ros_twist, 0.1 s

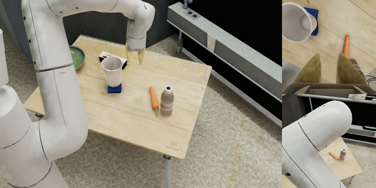R 620 35 198, -4 3 -100, 73 -68 -5, 45. Camera -142 -576 1099, 53 40 -75, 60 -80 0

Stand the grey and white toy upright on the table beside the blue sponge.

twist: {linear: {x: -0.023, y: -0.263, z: 0.016}, angular: {x: -0.02, y: -0.04, z: -0.04}}
gripper: {position: 0.052}
